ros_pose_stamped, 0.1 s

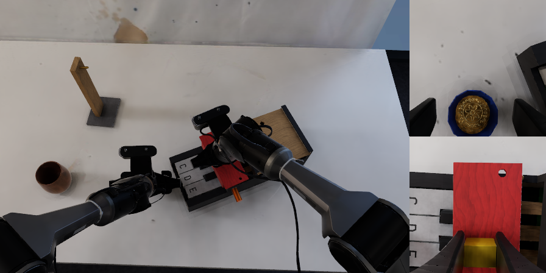R 332 -20 133, 28 13 -95, 44 -90 1, 26. L 285 157 65, 45 3 -89, 6 -100 0, 68. Camera -7 6 875, 46 2 -89, 3 -100 0
right_pose: {position: {x: 0.3319, y: -0.0196, z: 0.1327}, orientation: {x: -0.961, y: -0.225, z: -0.155, w: 0.033}}
right_gripper: {position: 0.0258}
left_pose: {position: {x: 0.2852, y: 0.1570, z: 0.0649}, orientation: {x: -0.972, y: -0.028, z: -0.232, w: 0.009}}
left_gripper: {position: 0.0684}

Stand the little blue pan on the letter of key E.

right_pose: {position: {x: 0.3318, y: -0.0203, z: 0.1316}, orientation: {x: -0.963, y: -0.221, z: -0.153, w: 0.033}}
right_gripper: {position: 0.0000}
left_pose: {position: {x: 0.2807, y: 0.1577, z: 0.0657}, orientation: {x: -0.969, y: -0.021, z: -0.245, w: 0.007}}
left_gripper: {position: 0.0681}
